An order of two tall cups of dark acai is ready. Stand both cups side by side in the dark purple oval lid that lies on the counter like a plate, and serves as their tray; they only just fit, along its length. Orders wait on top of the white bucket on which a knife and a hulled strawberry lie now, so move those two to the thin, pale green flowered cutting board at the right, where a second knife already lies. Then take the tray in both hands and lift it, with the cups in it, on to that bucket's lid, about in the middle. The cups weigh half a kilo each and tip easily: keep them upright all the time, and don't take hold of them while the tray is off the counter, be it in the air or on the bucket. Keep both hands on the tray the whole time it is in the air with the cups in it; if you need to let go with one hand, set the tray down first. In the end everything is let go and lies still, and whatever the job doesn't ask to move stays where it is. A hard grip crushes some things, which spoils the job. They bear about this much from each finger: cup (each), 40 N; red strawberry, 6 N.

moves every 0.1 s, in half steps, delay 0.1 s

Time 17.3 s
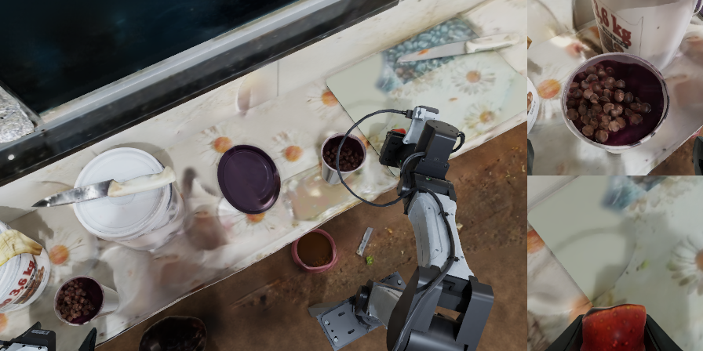C572 R577718345501567574598515485034 L415701243508556583599501489098

R530544539520498500500
R524534538521496499500
R516516536522494500500
R509506533523492498500
R502502528522492500500
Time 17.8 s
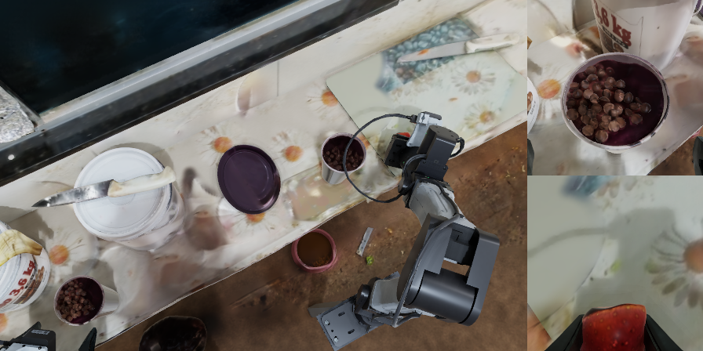C572 R584732348504567574597515481034 L415701243508556583599501489098

R499504521520492500500
R498500519517492501500
R495496515517490501500
R493492514515490501500
R492494512515490501500
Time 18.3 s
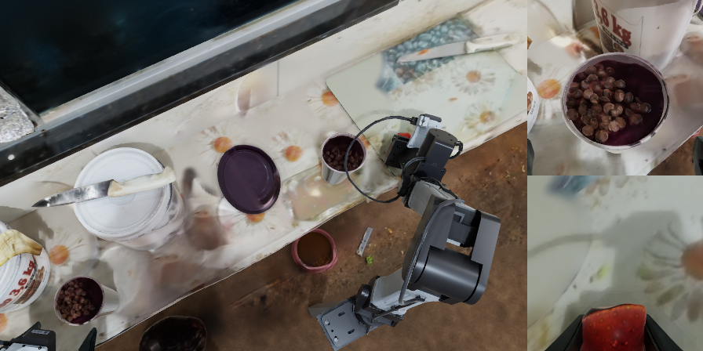C572 R586736350505565576597515481034 L415701243508556583599501489098

R490498511513490502500
R491496509513490502500
R491494509513490502500
R491492509513492502500
R489492508513492502500
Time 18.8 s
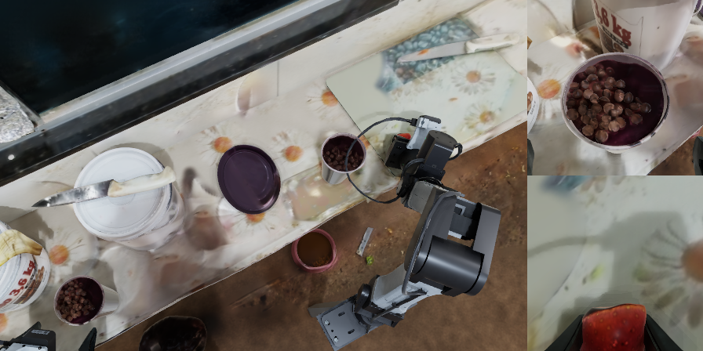C572 R587738351505564577597515481034 L415701243508556583599501489098

R488492506510492502500
R487492505510492502500
R486490502507492503500
R486490502507492503500
R486490502507492503500
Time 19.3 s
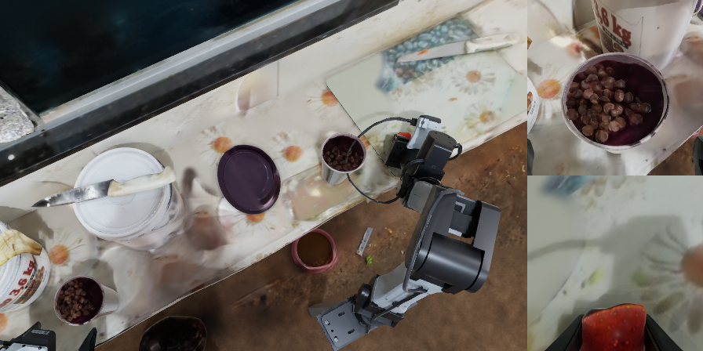C572 R587739352505563578597514482034 L415701243508556583599501489098

R488492503507492503500
R490492502505494503500
R496490505504496500500
R500492504
R503492504
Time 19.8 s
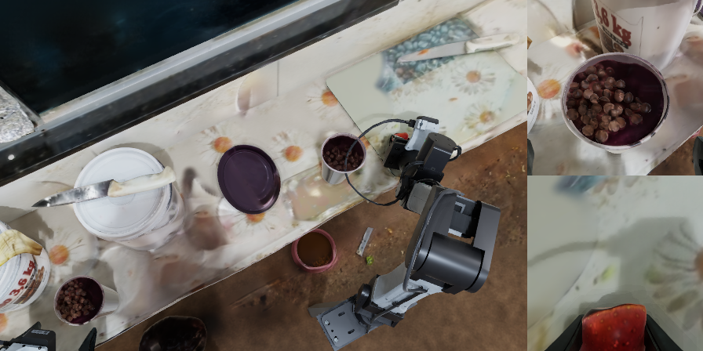C572 R585738352501561579598517485034 L415701243508556583599501489098

R503494504
R504494502
R502496501
R502496501
R502496501
R502496501
R502496501
R502496501
R502496501
R502496501
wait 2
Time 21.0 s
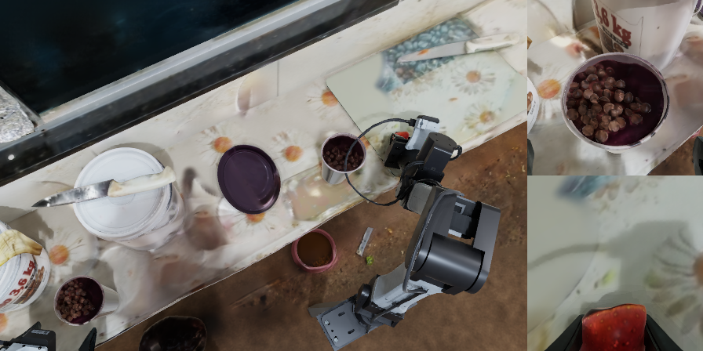C572 R585738352502561580598516485034 L415701243508556583599501489098

hold
hold
R500500500500500500521
R500500500500500500521
R500500500500500500511
hold
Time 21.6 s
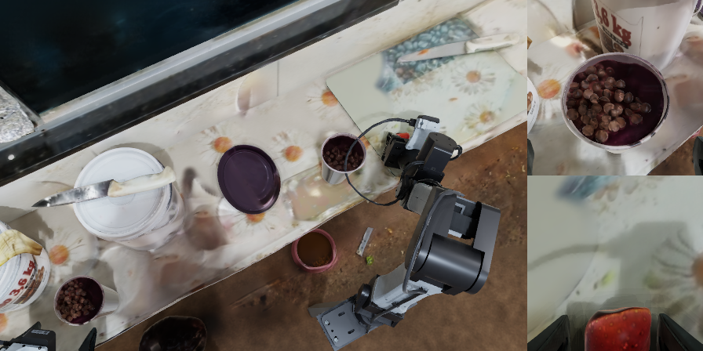C572 R585737352502560580598516485054 L415701243508556583599501489098

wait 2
R500492496
R500480491
R492456479500496500500
R486442469497492501500
R469424459494482499500
R452418451489474499500
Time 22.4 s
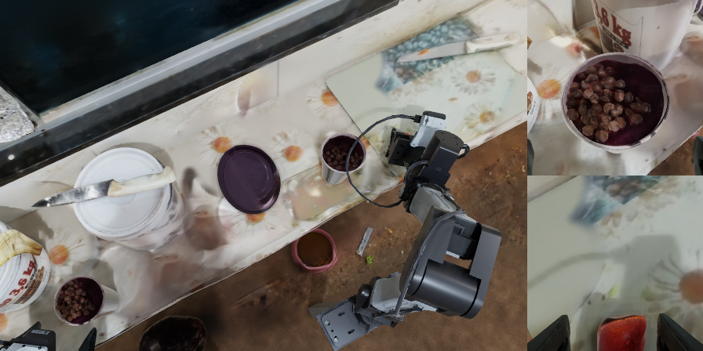C572 R585727351503556583598514487054 L415701243508556583599501489098

R432414452487462500500
R420408460486452498500
R406416460484446497500
R393428456479442497500
R389456454479446497500
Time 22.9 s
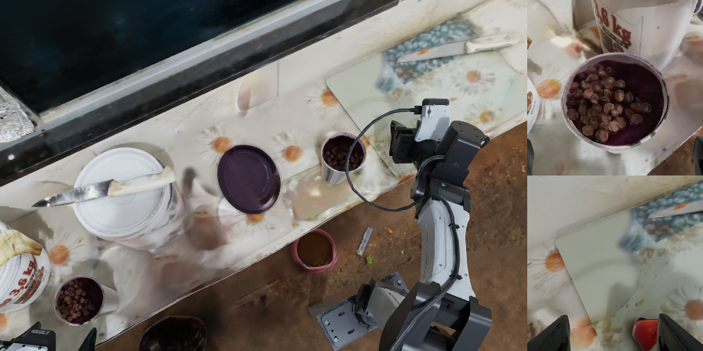C572 R575702345489555583599507509054 L415701243508556583599501489098

R393474454481450498500
R402488458481456498500
R403494461483460499500
R403490467488462497500
R401490466493462497500
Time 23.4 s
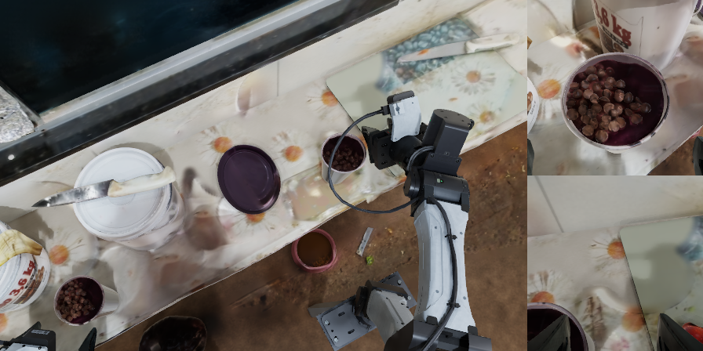C572 R557695340470561573593503536054 L415701243508556583599501489098

R432492475494472499500
R435492478495474497500
R428492479495474497500
R407490476495466496500
R433492482497476496500
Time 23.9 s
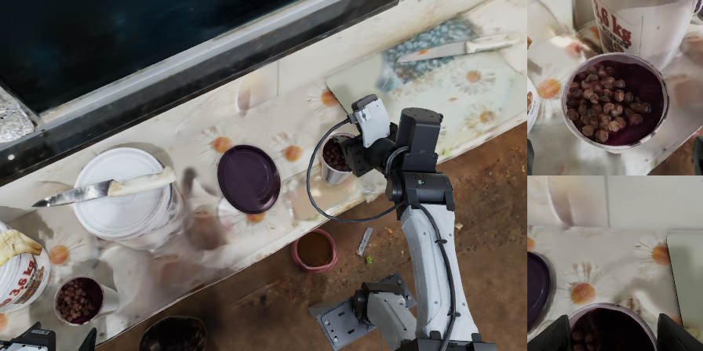C572 R541693335457563565584502554054 L415701243508556583599501489098

R440490482497478496500
R433492482496476494500
R414488477496470494500
R437494483496478494500
R441502485494478493500
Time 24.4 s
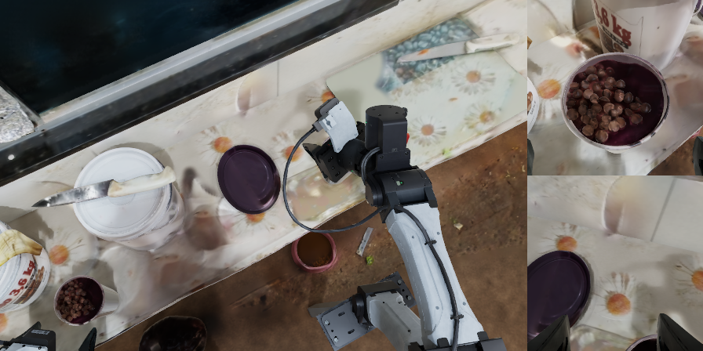C572 R525690331447563557573498569054 L415701243508556583599501489098

R434506484493478492500
R415502479493470492500
R436500485494478493500
R441502485494478493500
R435504483494476490500
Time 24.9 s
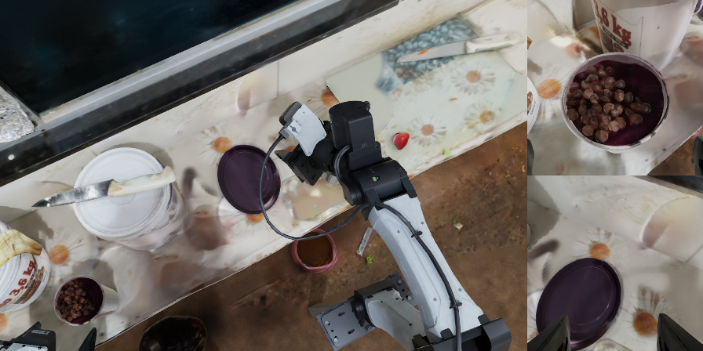C572 R512688328441565548561496579054 L415701243508556583599501489098

R415502478494470490500
R435504483493478492500
R440506482494478490500
R434508480494476490500
R416506476494470488500
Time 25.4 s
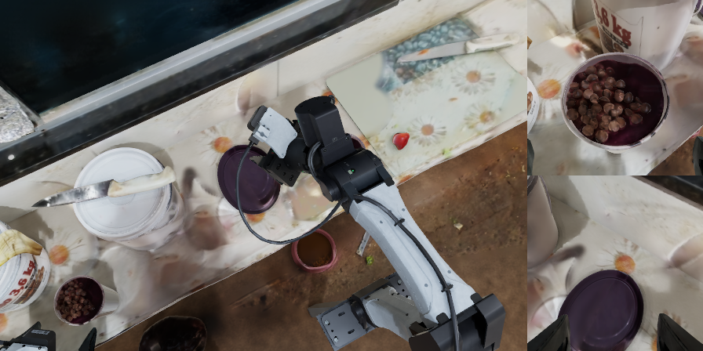C572 R497687324436567537545494589054 L415701243508556583599501489098

R437510479494478490500
R439510480494478490500
R435510478494476490500
R417506474494470488500
R435512478494476490500
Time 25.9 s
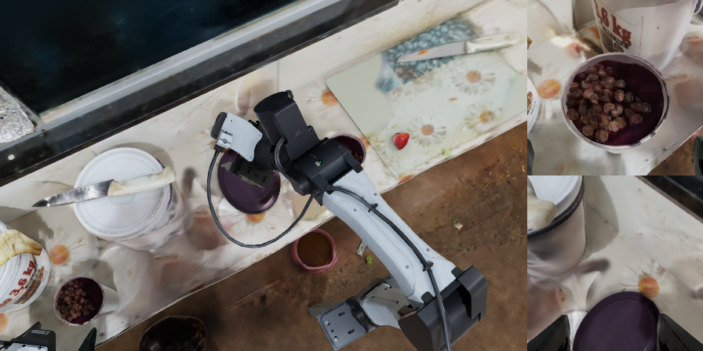C572 R484685321433569527531492595054 L415701243508556583599501489098

R438514477494476488500
R435514474493474488500
R417510470493468488500
R437516475493474488500
R440520472491474487500
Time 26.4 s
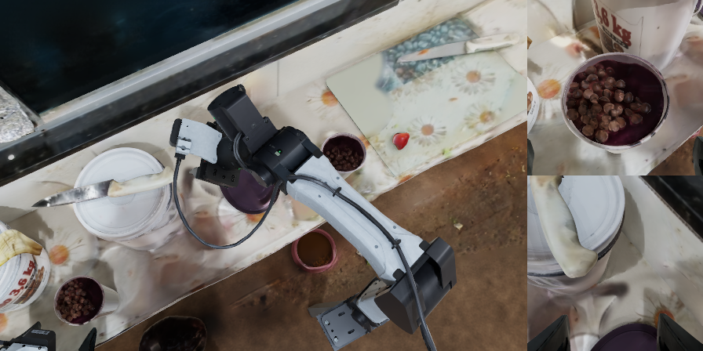C572 R467684317432572516513490599054 L415701243508556583599501489098

R438520468491472487500
R428516466491470487500
R441520465490474489500
R454524467488476488500
R463524471488480488500
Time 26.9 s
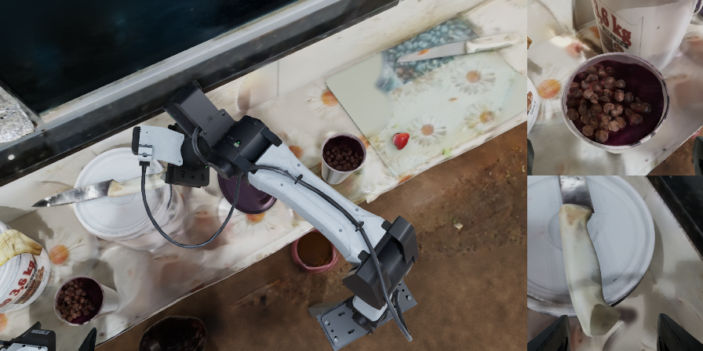C572 R456683314433574508499489599054 L415701243508556583599501489098

R464522474490480489500
R469526472489482490500
R476528471487484490500
R479528475489486490500
R480526477489488490500
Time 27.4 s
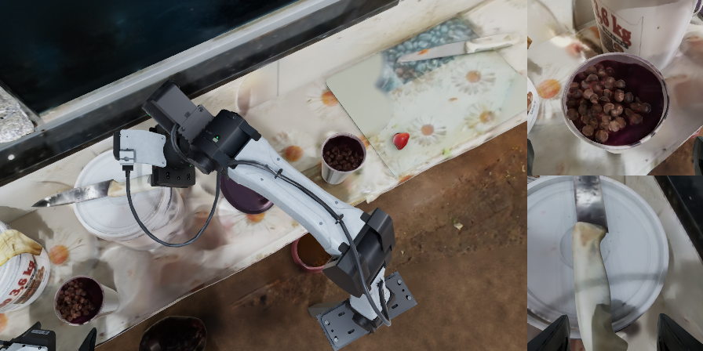C572 R450682313435576502491489599054 L415701243508556583599501489098

R480526477489488490500
R480526477489488490500
R480528477488488492500
R486530478488490492500
R492530480488492492500
